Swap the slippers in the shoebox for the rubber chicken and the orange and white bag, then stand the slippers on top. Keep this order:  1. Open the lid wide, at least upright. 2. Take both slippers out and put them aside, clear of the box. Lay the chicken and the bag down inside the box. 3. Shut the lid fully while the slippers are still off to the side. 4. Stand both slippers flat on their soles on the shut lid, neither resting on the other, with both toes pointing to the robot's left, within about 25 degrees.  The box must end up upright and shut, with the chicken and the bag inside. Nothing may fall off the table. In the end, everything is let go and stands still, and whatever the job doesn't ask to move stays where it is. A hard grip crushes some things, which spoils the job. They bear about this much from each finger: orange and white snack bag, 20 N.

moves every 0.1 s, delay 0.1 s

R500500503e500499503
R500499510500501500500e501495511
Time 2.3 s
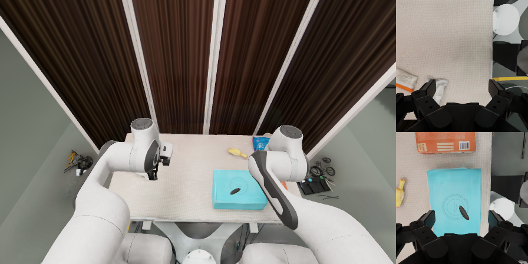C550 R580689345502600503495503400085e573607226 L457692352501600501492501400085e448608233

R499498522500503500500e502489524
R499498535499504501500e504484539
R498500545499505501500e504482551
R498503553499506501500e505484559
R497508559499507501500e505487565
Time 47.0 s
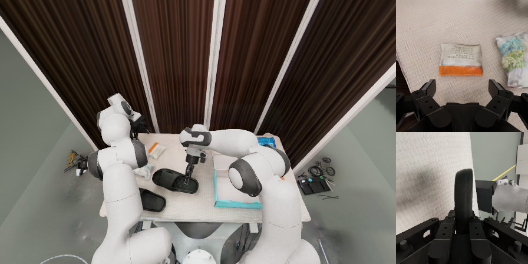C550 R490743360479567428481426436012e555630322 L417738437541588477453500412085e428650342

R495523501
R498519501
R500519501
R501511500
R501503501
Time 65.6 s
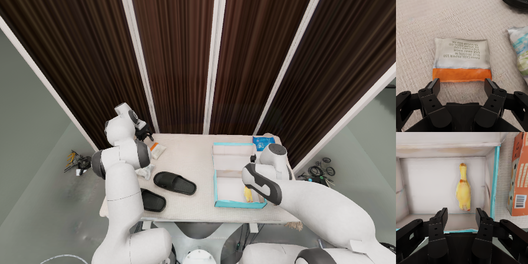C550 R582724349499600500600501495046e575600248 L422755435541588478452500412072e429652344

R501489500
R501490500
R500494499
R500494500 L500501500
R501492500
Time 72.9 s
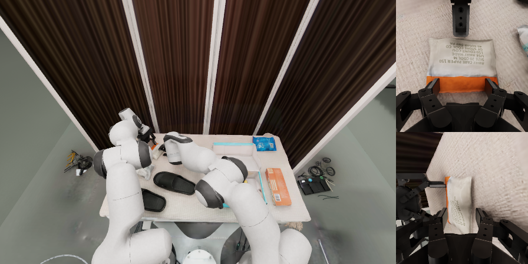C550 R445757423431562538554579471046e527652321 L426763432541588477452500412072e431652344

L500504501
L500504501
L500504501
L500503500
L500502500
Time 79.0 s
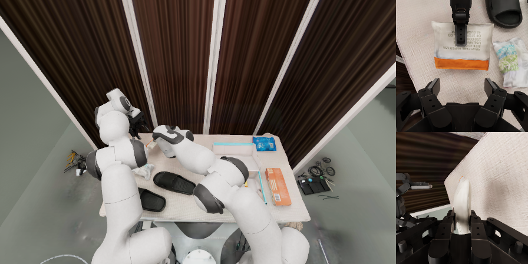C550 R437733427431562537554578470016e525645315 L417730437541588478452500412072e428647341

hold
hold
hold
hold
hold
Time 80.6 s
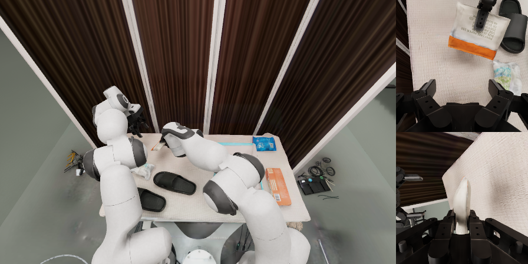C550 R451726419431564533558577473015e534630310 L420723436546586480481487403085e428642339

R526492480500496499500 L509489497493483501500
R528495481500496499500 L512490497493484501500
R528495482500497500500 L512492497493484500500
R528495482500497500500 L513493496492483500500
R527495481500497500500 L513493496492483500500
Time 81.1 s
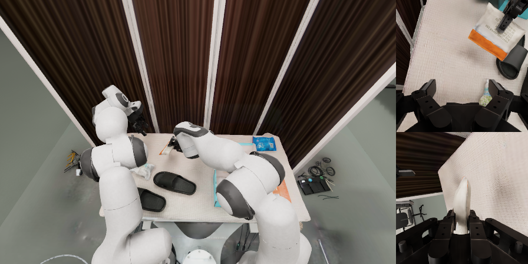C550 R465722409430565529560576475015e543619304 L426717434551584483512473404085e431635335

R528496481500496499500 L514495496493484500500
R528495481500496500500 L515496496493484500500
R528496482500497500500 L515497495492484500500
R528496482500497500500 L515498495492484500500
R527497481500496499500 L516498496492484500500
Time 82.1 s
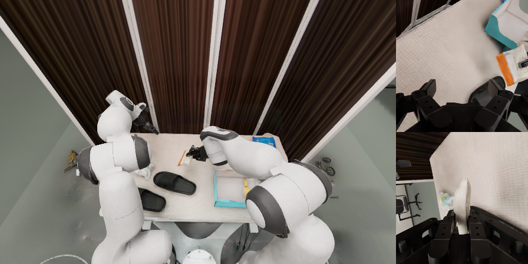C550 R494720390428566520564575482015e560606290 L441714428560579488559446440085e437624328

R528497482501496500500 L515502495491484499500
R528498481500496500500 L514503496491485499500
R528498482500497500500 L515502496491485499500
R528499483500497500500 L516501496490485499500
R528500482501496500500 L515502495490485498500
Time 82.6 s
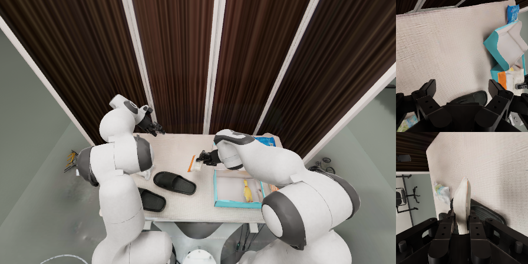C550 R509719381427566516565575485015e568602283 L449715425565576491571436470085e440621325

R528499483501496500500 L515503496490485498500
R528499483501497500500 L514504496490485498500
R528500483500497500500 L514503495490485499500
R528501483500496500500 L515503496490485499500
R528502484501496500500 L515503496489485498500
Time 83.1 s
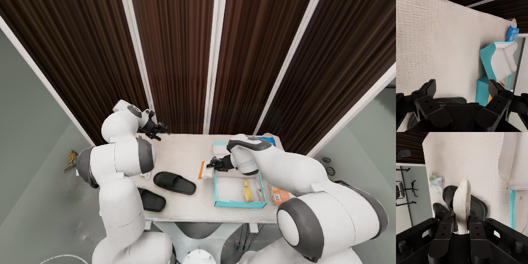C550 R523719371426566511565575489015e574600276 L457716422569572494572431503085e443618322

R528503483501497500500 L515504496489486498500
R528503482501497500500 L514504497489486498500
R528505483501496500500 L515503496489486498500
R528507485501496500500 L515504496489486497500
R526512485500496500500 L513505496489486497500
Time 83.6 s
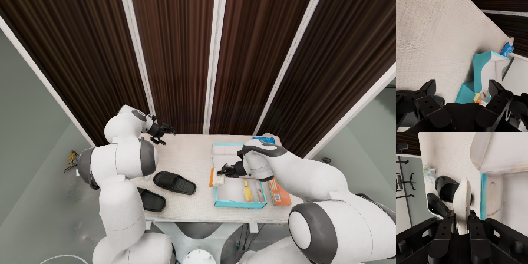C550 R538722362426566507566575493015e579600271 L466718419573568497565433536085e445616320

R524515486500496500500 L514504497489486498500
R521521489501497500500 L515504497488487498500
R518526492501497500500 L516503497488487497500
R510531496 L514505497488487497500
R504533501 L513505496488487497500
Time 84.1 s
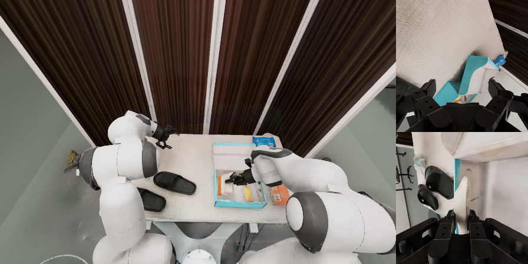C550 R549732354425566503566575496015e579601277 L473721417577564500549442565085e447615318

R501533504 L515504496488487497500
R500533504 L514504497488487497500
R500527505 L514505497487487497500
R500522505 L514505497487487497500
R499518504 L514505497487488496500
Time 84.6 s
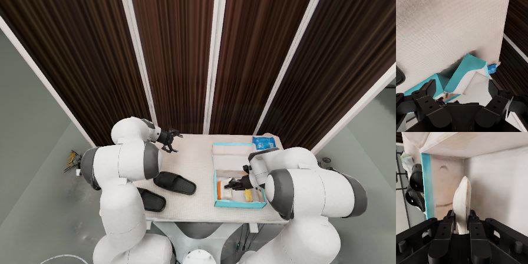C550 R549748354425566502566575496015e574605293 L481723414580560502529458586085e449614318

R500518503 L515505497487488496500
R500512503 L514505497487488496500
R500504504 L514506498487488497500
R500500504501500500519 L514506498487489497500
R500501503501500499519 L514505498487489496500
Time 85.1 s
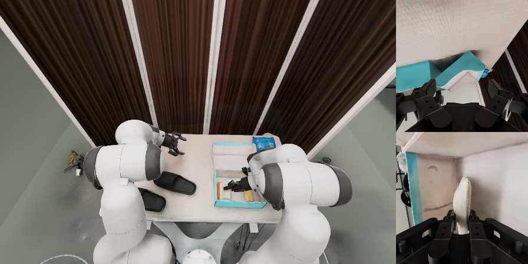C550 R549753354425566502566575497017e572608299 L489726411583555505507481598085e450614318

R501501503501500499515 L514506498487488496500
R501501502501500500506 L514507497486488496500
R510495501 L515507498486489496500
R520491500 L514506499486490496500
R526488499 L512507499487491496500
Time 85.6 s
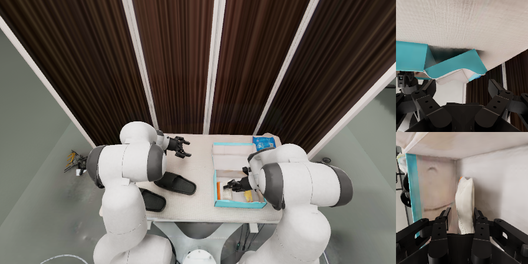C550 R551753355425566503566575497034e572608299 L497729408586550508487507599085e452614318

R521488499 L511506499488492496500
R513492498 L509504500492493497500
R508492499 L506503501494495498500
R506490499 L504503501495496499500
R505490499 L504502501496496499500
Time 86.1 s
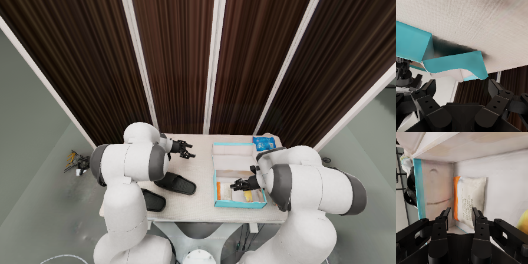C550 R559748355425566503566575497034e576607296 L501731407588547509477525594085e453615319

R505492498 L503502502497497499500
R504494499 L503503501497497499500
R504493499 L502502502497497499500
R504492499 L503502502497497499500
R504494499 L503502502497498499500
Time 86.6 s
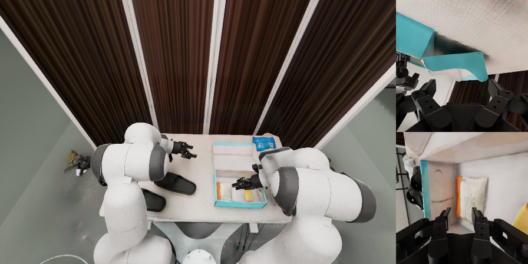C550 R562744355425566503566575497034e578605292 L503732406589545510473532591085e453615319

R503497499 L501502503
L499502503
L499501503
L499500503
L499501502
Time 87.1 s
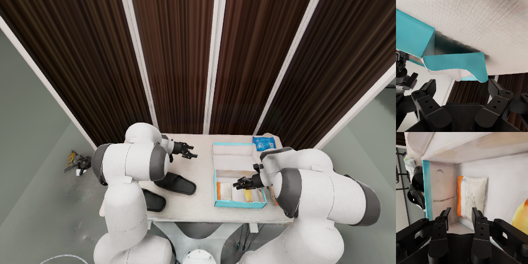C550 R562743355425566503566575497034e578604290 L504732406589545510472534590085e454616319

hold
hold
hold
R502485500 L504501499496497499500
R504473500 L508503498493495498500
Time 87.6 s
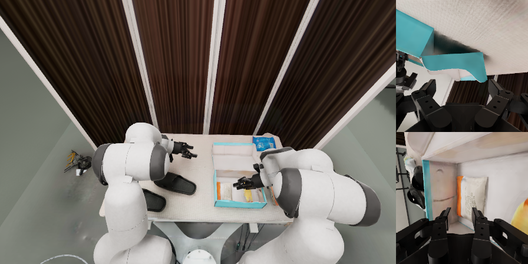C550 R563742354425566503566575497034e579604289 L504732407589545511472535589085e454616320

R505467499 L509504497492495497500
R504476497 L507503498494496498500
R502490497 L502501499497498499500
R502491500 L503501498496498499500
R502490500 L504502498495497499500
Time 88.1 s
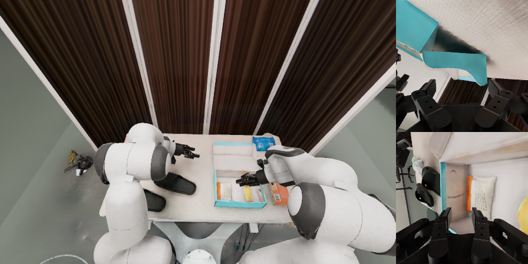C550 R564731354425566503566575497034e582601277 L507733406590543512467545583085e455616320

R503487500 L505502498495498498500
R502490499 L504502499496498499500
R501493499 L503502499496498499500
R501494499 L503501499497498499500
R501493500 L503502499497499499500
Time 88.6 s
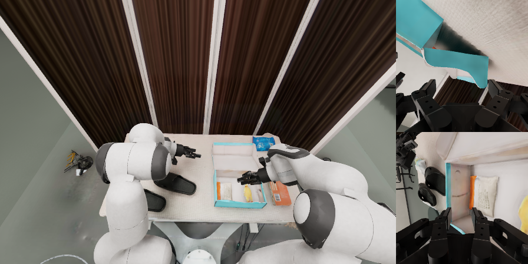C550 R565726354425566503566575497034e584600272 L509734405590541512466552578085e455617321

R502492499 L503502499497499499500
R501495499 L503501500
R501498500
R500501500
hold
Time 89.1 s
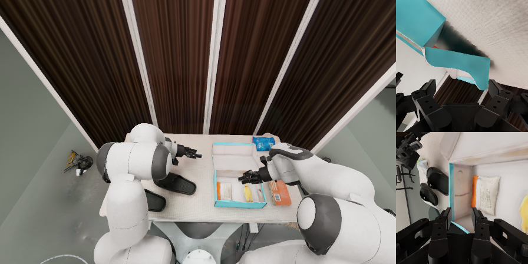C550 R566723354425566503566575497034e584600269 L510735405591540512466555576085e455617322

hold
R500496498495505498505 L505502499494496499500
R500490497490510496505 L510505497488493497500
R499484496488512494500 L514506496486493495500
R499483495488513494500 L514507497486493495500
R500486494487513494500 L514505498486493495500
R500486494488513494500 L515505497486493495500
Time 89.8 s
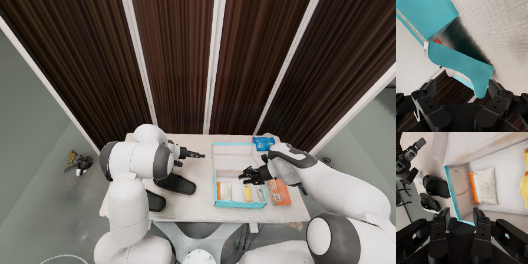C550 R566718353431572504568567470039e585600258 L515737404592537514462573557085e456619323

R500485494488514494500 L515505496486493495500
R500485494489514494500 L513506497485493495500
R499486492489514494500 L513506497485494495500
R500486493489515494500 L514506497486494494500
R500487493491514495500 L514505498487495494500
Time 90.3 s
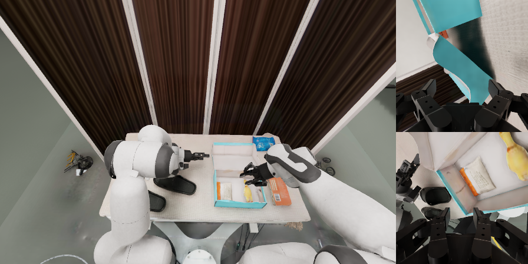C550 R566710350439579504562551440039e583601246 L523740402593532516465588530085e458621326

R500489494493511496500 L512504498489496495500
R499492495494509497500 L509502499491497497500
R499496497496505498500 L505501499495498498500
R500495497497504498500 L503501499497498499500
R501494497496506498500 L502501500497498499500
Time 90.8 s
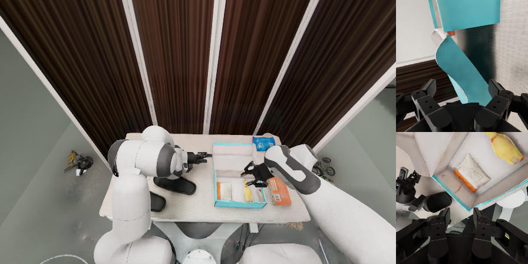C550 R565706348444583505553540425039e580602238 L527742401594528517469594514085e459623328

R500492496496507497500 L503501500496499499500
R499492496496507497500 L504502500496499499500
R500496497497505498500 L503501501497499499500
R500498498
hold
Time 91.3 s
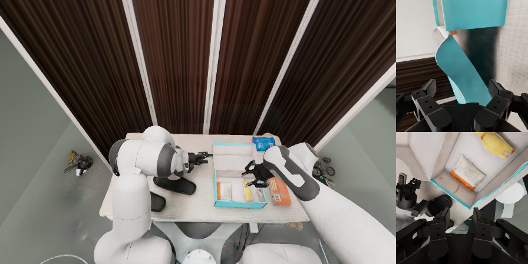C550 R565703347448585505547533418039e578604234 L529743401595527518471595507085e459624329

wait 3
R500494497496507498500 L511506504497499500500
R500488494493514496500 L522513508494497499500
R499484492492516494500 L528515509496498499500
R499485492492516494500 L525511506
R500488493492516495500 L517503506502500500500
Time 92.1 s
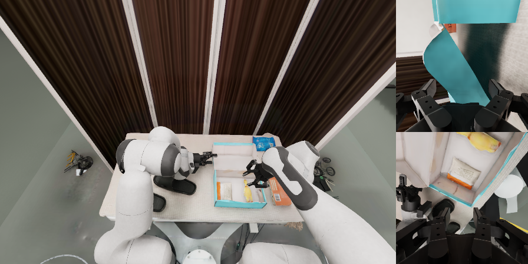C550 R565698344454589506531522408039e574606228 L537747403594527518472596501085e462628331

R500486493492517495500 L516501505503500501500
R500485492493517495500 L511492505509503501500
R499485492493517495500 L504481506514506500500
R499486492494517495500 L497470505516508499500
R500486492494517495500 L496467502517509498500
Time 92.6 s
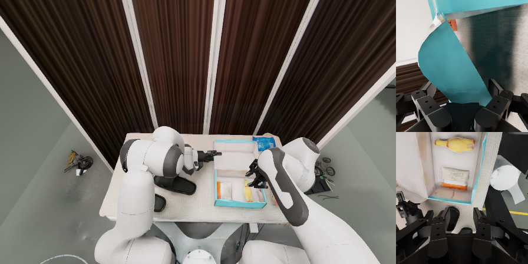C550 R565691341464593507501508400039e566611220 L543742407595525517472594518085e464628331

R500486491495517495500 L498468496517508498500
R500487491495517495500 L499469492517508498500
R500489492496515496500 L498471487517508499500
R499491494497512497500 L497471485517508498500
R500495497498506499500 L497478484517507499500
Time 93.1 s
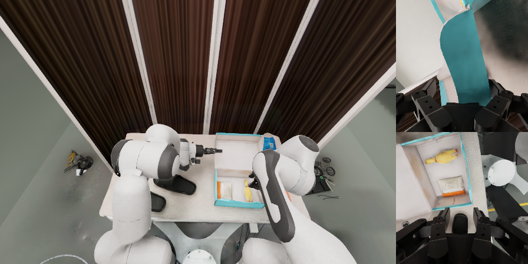C550 R565685337474596508472500404039e558616214 L542726404598519510479584550085e461622325

L497482483518506500500
L498486482518506501500
L498485481518506501500
L498488480518505501500
L498489480518505500500
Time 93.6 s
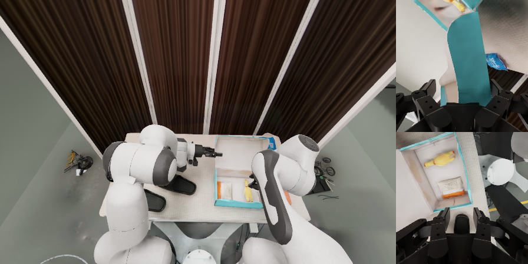C550 R565684336475597507469499405039e557617214 L541718397598518505485564575085e460616319

L498491479518505500500
L498492479518505500500
L497494478518505500500
L497494477518505500500
L497497479518505500500
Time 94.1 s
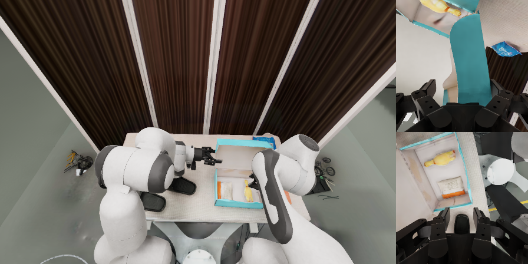C550 R565684336475597507469499405039e557617214 L540714386598517502492532594085e459611311

L497498480518505500500
Re495501501 L496500485518505500500
Re495501501 L495502490518505500500
L495502494519505500500
L495501495519504500500
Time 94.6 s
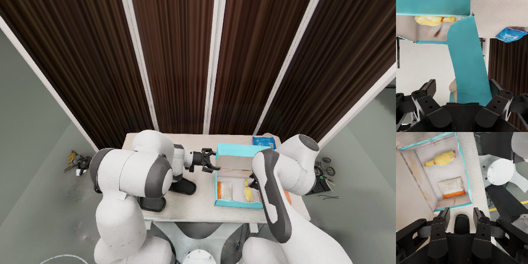C550 R566684336475597507469499405039e556617214 L538714379598518499501499600085e458608307

L496501492518504500500
L496501489518504500500
L497503485518505501500
L498503484518505501500
L499505482518504501500
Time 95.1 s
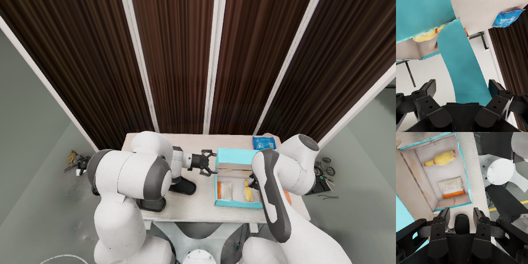C550 R565684336475597507469499405039e556617214 L537715375598520498509465593085e458607306

L499506482519504500500
L498508482519504500500
L498508483518504500500
L498509484518504501500
L499510484518505501500
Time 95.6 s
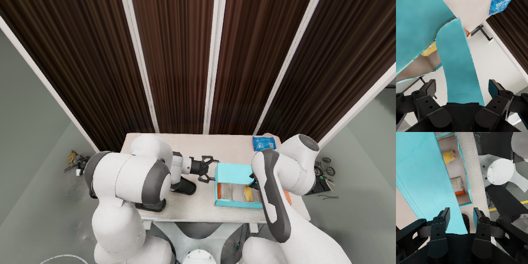C550 R565684336475597507469499405039e555617214 L536719366598521497516436575085e458606303

L500512486518505501500
L501513487518504502500
L502516488518504502500
L503515489518504502500
L502516491518505502500
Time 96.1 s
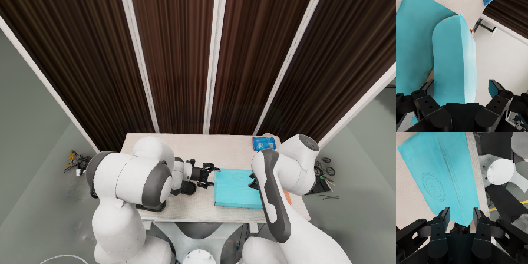C550 R565684336475597507469499405039e555617214 L536725359596526496525416548085e459606303

L501518492518505503500
L502518493518505503500
L502518494518505502500
L502519495518506502500
L502520496518506502500
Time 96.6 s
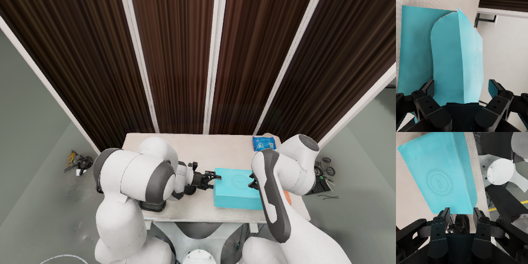C550 R565684336475597507469499405039e555617214 L537734355595532496532406514085e461608306

L502520499517506501500
L502520500517506500500
L495514501514505499500
L489509502510503499500
Re495501501 L480493502505501499500
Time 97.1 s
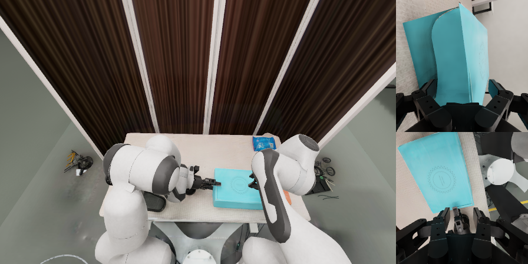C550 R565684336475597507469499405039e555617214 L536743355594535497534407484085e462611312

Re494501501 L475484500
L478471499
L486468498
L494472498
L494479498
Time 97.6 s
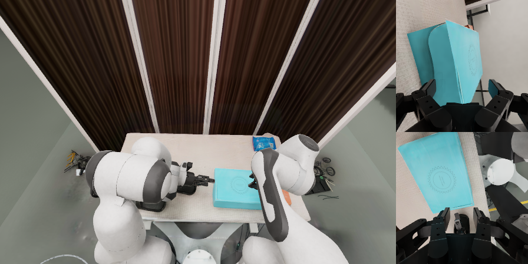C550 R565684336475597507469499405039e554617215 L527733356594534497533408481085e458606303

L495489498
L496490498
L497490498
L496487499
L496489499
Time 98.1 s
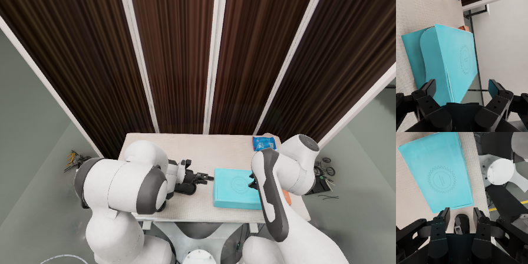C550 R565684336475597507469499405039e554617215 L525727356594534497533408481085e456603296

L497492498
L498493498
L497492499
L497492499
L498494498
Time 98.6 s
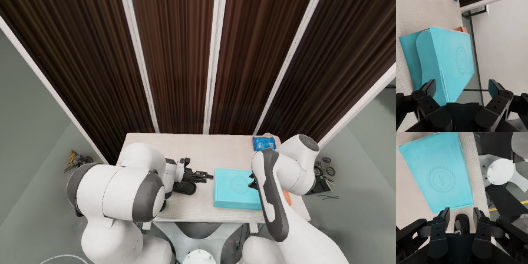C550 R565684336475597507469499405039e554617215 L524723356594534497533408481085e455602292

L499497498
L499499498
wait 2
R490504505 L486498502
R480507509 L472497505499498500500
R473510513 L462496508499497500500
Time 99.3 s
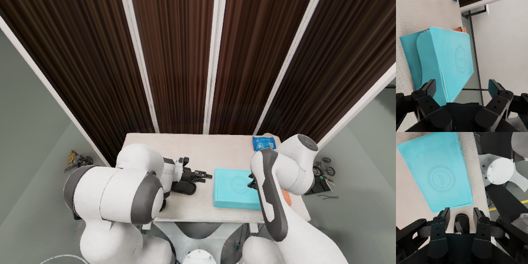C550 R563685337475596507469499405039e554617215 L520722356594534498534408482085e454602290

R475510513 L465496505500498500500
R477510512 L469496506500498501500
R476511512 L468496507
R476511512 L467494508499498500500
R476511512 L467495508499498500500
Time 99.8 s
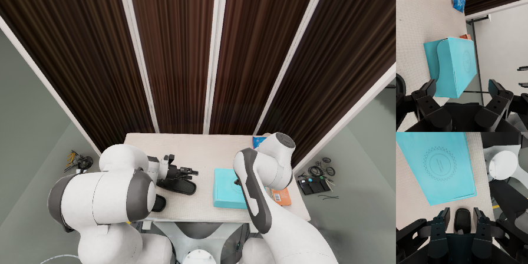C550 R550690343475597507469499405039e556613220 L502720360593535502535408484085e449601288

R477511512 L468496509499497500500
R476512512 L469496508
R477512512 L468495508500498500500
R477512512 L467495509500498500500
R477512512 L468495509499498500500
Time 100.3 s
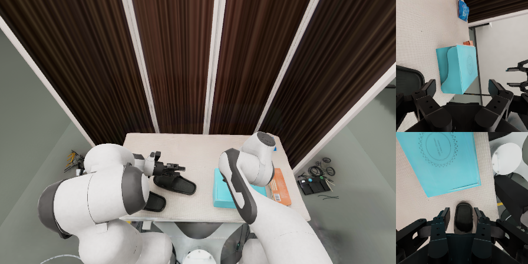C550 R540695347475597507469499405039e556609226 L487718364593536506536408486085e446601288

R476513511 L468496509499498500500
R477513511 L467496510499498500500
R477513511 L468495509499498499500
R477513512 L468495509500498499500
R477513512 L468495510500498500500
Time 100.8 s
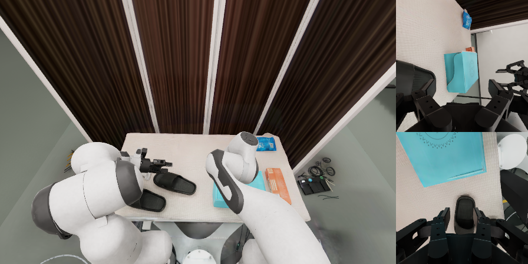C550 R527702353475597507469499405039e557605236 L468715369593536511537408489085e442602290

R478513512 L468495509499498500500
R478513512 L469494509499498500500
R478514512 L468495510500498500500
R478514511 L468495509500498499500
R479514511 L468494510499498499500
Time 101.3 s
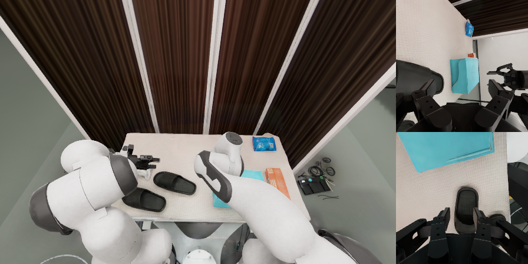C550 R515709358474596507469499405039e557602249 L451712374592536515538408491085e438603294

R479514512 L468494510499498499500
R479514512 L468493510499498500500
R479515512 L468493510500498500500
R479515511 L468493510500498500500
R478515511 L469493510499498499500
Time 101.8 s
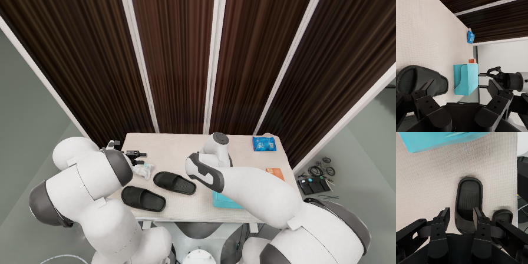C550 R504716364474596507469498405039e559601264 L434709379591536519538408494085e433606299

R479516511 L469492509499498499500
R479516511 L468492510500498499500
R480517511 L469490510500498499500
R481517510 L470490510499498499500
R489511506 L483493506
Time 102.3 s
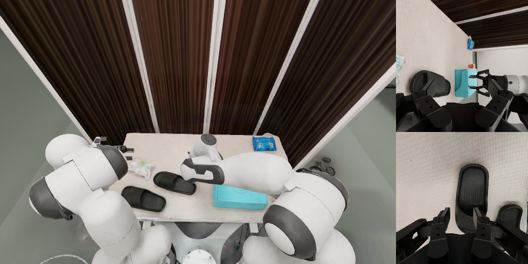C550 R494724368475596507469499405039e564602281 L419705383591535523537407496085e428609303

R491510505 L486492505
R491509505 L486492505500499500500
R487512505 L481490507
R492509504 L488494504
R496505504 L494496503500499499500
